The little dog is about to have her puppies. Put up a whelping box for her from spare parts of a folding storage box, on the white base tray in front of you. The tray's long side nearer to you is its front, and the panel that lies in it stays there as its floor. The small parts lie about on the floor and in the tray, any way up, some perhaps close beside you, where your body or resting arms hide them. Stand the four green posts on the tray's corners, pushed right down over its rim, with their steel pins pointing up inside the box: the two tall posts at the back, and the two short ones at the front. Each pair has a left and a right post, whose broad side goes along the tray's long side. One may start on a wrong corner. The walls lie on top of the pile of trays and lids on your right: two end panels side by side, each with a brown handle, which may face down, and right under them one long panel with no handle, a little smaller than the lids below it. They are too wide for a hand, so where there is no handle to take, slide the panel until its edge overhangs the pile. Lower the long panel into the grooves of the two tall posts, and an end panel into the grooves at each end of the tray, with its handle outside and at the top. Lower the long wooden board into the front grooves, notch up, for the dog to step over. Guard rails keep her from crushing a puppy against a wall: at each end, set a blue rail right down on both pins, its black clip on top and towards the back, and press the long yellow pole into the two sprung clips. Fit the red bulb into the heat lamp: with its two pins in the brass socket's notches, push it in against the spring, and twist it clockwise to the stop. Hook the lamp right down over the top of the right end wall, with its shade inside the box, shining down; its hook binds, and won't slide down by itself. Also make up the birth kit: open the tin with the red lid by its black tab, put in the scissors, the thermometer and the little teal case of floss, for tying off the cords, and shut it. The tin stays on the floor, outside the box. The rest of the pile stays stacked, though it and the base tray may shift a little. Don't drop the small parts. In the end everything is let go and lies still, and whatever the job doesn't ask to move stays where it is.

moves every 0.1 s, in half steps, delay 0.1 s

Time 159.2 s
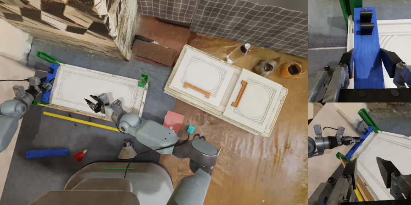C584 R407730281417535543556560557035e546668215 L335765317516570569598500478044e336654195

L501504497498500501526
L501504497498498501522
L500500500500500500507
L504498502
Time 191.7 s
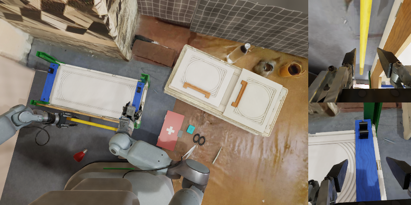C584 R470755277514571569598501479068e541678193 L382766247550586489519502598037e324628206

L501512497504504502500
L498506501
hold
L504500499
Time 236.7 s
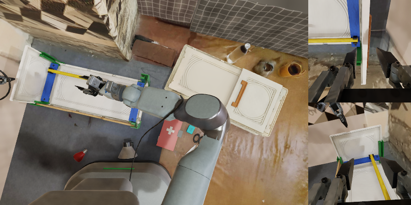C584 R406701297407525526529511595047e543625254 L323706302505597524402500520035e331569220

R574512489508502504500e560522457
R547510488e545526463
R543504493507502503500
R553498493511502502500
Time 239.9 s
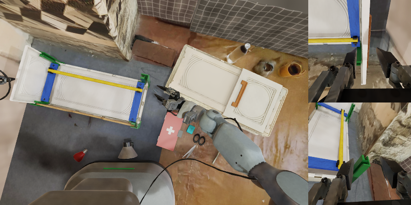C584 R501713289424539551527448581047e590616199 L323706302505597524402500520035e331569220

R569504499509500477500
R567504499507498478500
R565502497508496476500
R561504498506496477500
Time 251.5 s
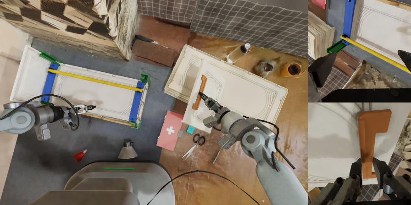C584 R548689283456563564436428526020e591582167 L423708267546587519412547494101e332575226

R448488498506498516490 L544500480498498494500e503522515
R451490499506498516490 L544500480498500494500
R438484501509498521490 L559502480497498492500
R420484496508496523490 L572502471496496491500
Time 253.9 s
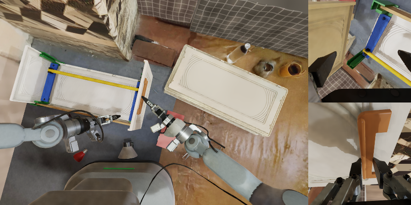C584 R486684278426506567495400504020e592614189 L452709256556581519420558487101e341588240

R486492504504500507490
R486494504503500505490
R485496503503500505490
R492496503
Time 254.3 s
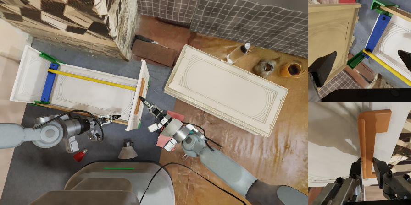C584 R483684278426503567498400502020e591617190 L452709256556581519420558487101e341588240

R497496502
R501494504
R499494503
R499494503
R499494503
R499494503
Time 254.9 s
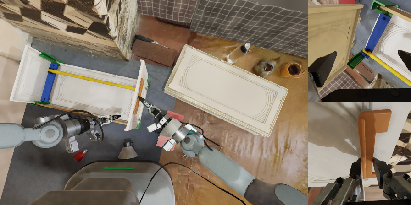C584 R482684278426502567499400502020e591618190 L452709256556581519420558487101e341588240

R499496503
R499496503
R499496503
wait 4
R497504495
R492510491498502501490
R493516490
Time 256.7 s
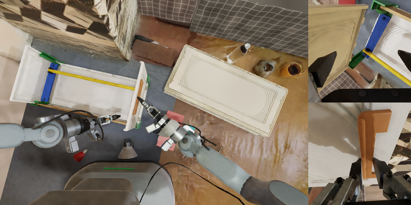C584 R481687277427501568500400501020e590622191 L452709256556581519420558487101e341588240

R499512496
R501518494
R499520496
R501520494
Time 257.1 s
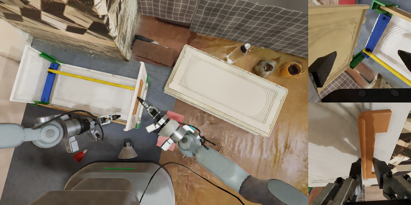C584 R481689277427501568500400501020e589623192 L452709256556581519420558487101e341588240

R501518494
R499520496
R499520496
R501512494
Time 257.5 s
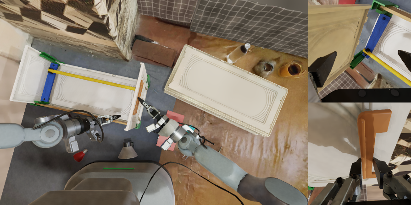C584 R481691277427501568500400501020e589625192 L452709256556581519420558487101e341588240

R502508496
R499506496
R499506496
R499506496
R499506496
R501504497
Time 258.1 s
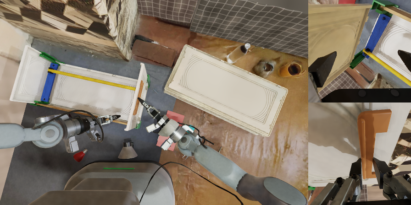C584 R481692277427501568500400501020e588625192 L452709256556581519420558487101e341588240

hold
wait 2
R501512502
R501520502
R502526503500498500490
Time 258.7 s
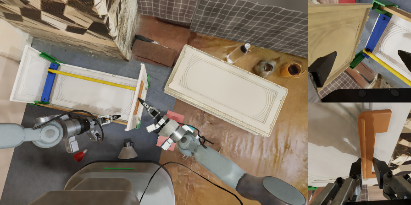C584 R481694277426501568500400502020e588626193 L452709256556581519420558487101e341588240

R502526503
R502530503
R501532502
R500522500
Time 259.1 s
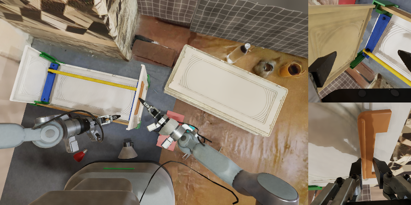C584 R481699278426501567500400501020e587630194 L452709256556581519420558487101e341588240

R501510502
R500504500
R500506500
R500506500
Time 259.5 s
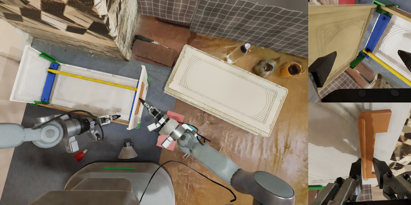C584 R481702278426501567500400502020e586631194 L452709256556581519420558487101e341588240

R500506500
R500506500
R500508500
R500508500
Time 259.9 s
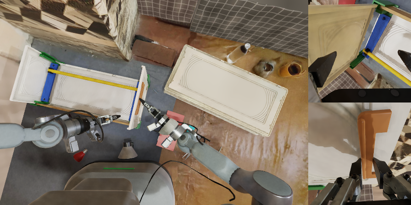C584 R481703278426501567500400502020e585632195 L452709256556581519420558487101e341588240

R500512500
R500514500
R500512500
R500512500
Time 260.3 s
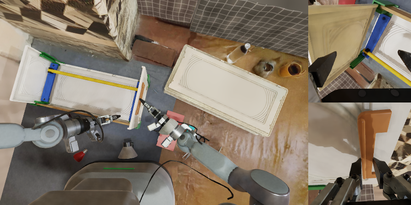C584 R481706278426501567500400502020e585634195 L452709256556581519420558487101e341588240

R500514500
R500514500
R500508500
hold
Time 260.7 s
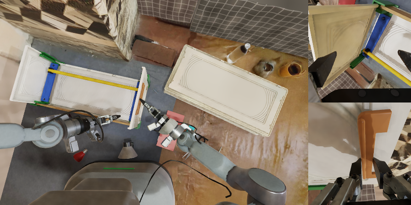C584 R481708278426501567500400502020e584636196 L452709256556581519420558487101e341588240

hold
hold
R499520498
R499538498
R502550499
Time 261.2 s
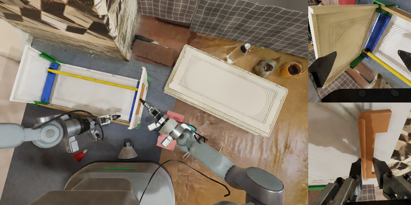C584 R481710278426501567500400501020e583637196 L452709256556581519420558487101e341588240

R503544501
R501530502
R501524502
R501522502
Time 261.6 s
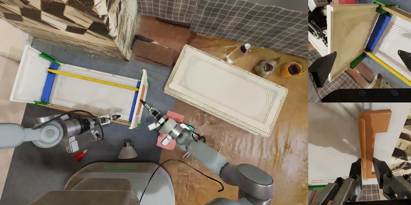C584 R481718277426501567500400502020e580643197 L452709256556581519420558487101e341588240

R500520500
R500516500
R500510500
R500510500
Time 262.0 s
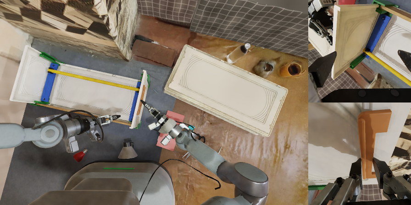C584 R481722277426501567500400502020e578645198 L452709256556581519420558487101e341588240

R500512500
R500514500
R500512500
R501506502
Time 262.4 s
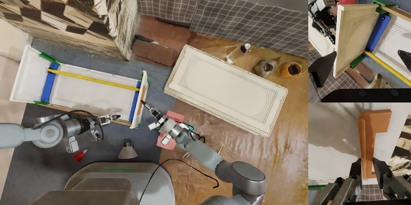C584 R481724277426501567500400501020e577647198 L452709256556581519420558487101e341588240

hold
hold
hold
R500502500500500500525
R500502500500500500525
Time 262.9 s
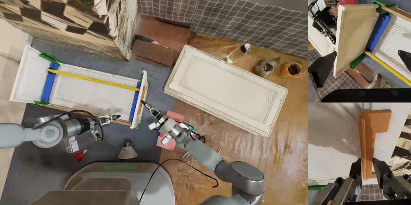C584 R481724278426501567500400501022e577647198 L452709256556581519420558487101e341588240

R500502500500500500520
R500500500500500500506
hold
hold
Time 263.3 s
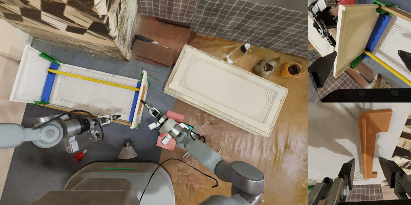C584 R481725278426501567500400501044e577647198 L452709256556581519420558487101e341588240

hold
R518500483
R532500472
R535502467
R518500481
R513500484
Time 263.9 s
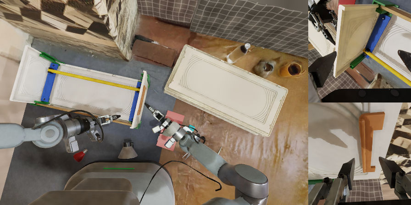C584 R486725273426501567500400501044e578645196 L452709256556581519420558487101e341588240

R515498483
R518500481
R514500486
R511500488
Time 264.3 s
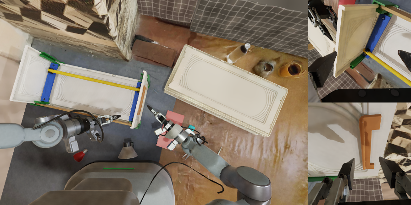C584 R489724270426501567500400501044e580644194 L452709256556581519420558487101e341588240

R511500488
R511500488
R511500488
R509500492
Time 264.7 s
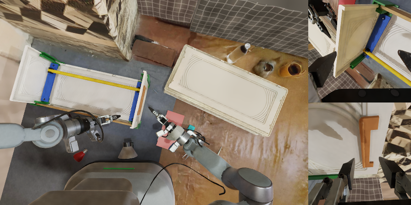C584 R491724268426501567500400501044e580643194 L452709256556581519420558487101e341588240

R504500495
hold
hold
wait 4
R526502514492510510516
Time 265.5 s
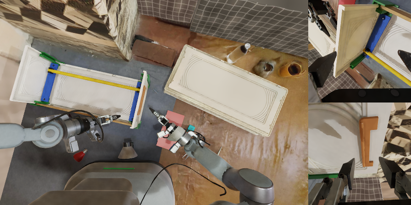C584 R492724268426501567500400501044e581642193 L452709256556581519420558487101e341588240

R555504528483522518516
R568506534483526518511
R567504535484524520500
R568506537483526521500
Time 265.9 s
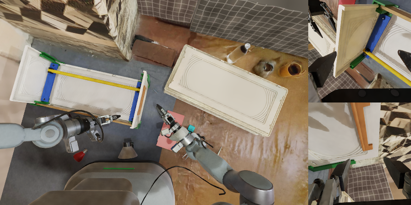C584 R503725272436500577514402511059e581643191 L452709256556581519420558487101e341588240

R568504537484526520500
R566502533484524520500
R568502534484524520500e506496479
R567504535482526519500e506494479
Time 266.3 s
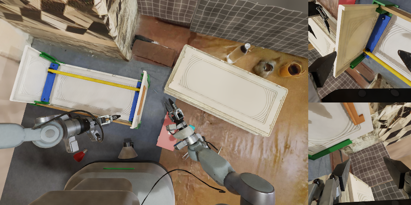C584 R517726279451501587532407519060e581642189 L452709256556581519420558487101e341588240

R566502533483526521500
R561498534484524523500
R561502534483524521500
R561500534484524520500
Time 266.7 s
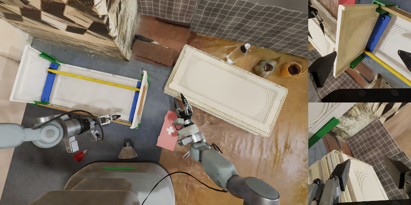C584 R531728286468508595550417523060e583640187 L452709256556581519420558487101e341588240

R561500534484524520500
R561500534483524521500
R561498537484524523500
R559496538486524522500e508486490
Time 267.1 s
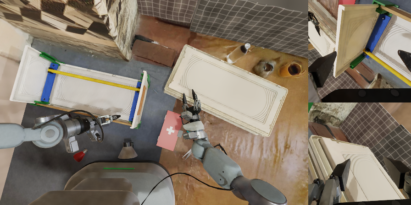C584 R545729292485517597566429523060e585636186 L452709256556581519420558487101e341588240

R559496538486524522500e508486490
R562498535483526521500
R562498535483524521500
R559494538486524522500
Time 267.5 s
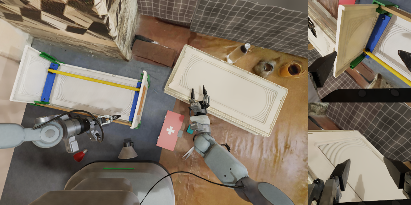C584 R558731298500529596581443517060e586633185 L452709256556581519420558487101e341588240

R562494538486524522500
R560496539484524520500
R561494541484524520500
R558494540486524522500
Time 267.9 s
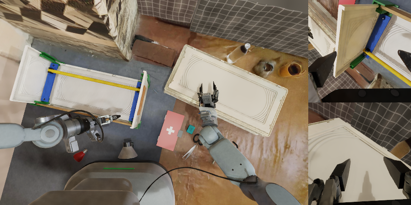C584 R572732304512542590591459507060e588629186 L452709256556581519420558487101e341588240

R563494540487524521500
R567496539486524519500
R570496540484524520500
R571492541484526520500e497508507
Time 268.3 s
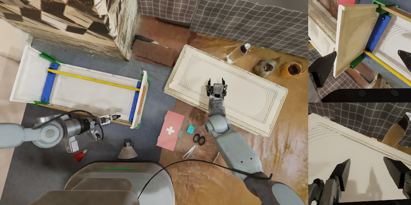C584 R584733311519555581596474495060e588627188 L452709256556581519420558487101e341588240

R573492540484526520500e494514509
R567496539486526522500
R569498538484526520500
R564494539486524519500
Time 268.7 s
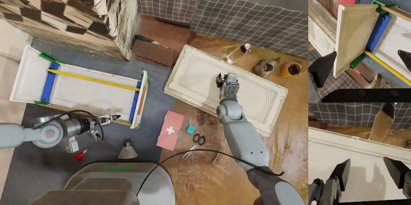C584 R598734317524569569597487479060e587629191 L452709256556581519420558487101e341588240

R557494534491520516500
R547496527492518513500
R527498515496510508500
R520494516497508507500
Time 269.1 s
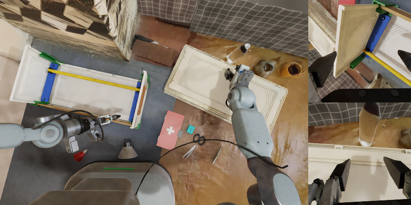C584 R607734322525576560594495468060e585632197 L452709256556581519420558487101e341588240

R521500513496508508500
R519496518496508508500
R518498512497508507500
R513498513499506506500
